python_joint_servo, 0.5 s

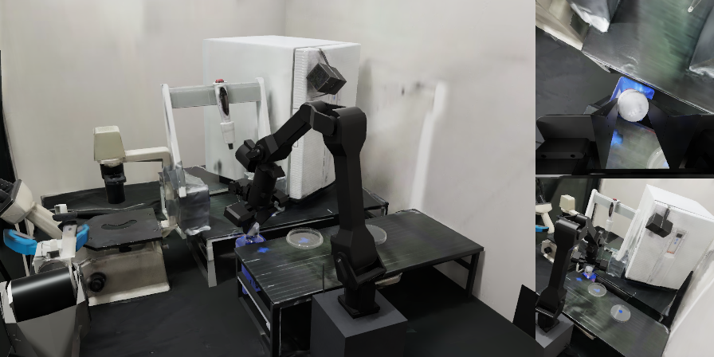R joints 15 102 62 -33 -4 -12, 356 109 28, 27 15 -95, 47 -88 -1, 36. Camera -648 445 576, 87 -33 -36, -35 -94 0
arm.servo_j([0.264, 1.784, 1.089, -0.577, -0.071, -0.209])
arm.gripper.move(0.036)

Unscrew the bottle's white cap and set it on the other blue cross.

arm.servo_j([0.219, 1.798, 1.160, -0.679, -0.179, -0.562])
arm.gripper.move(0.030)
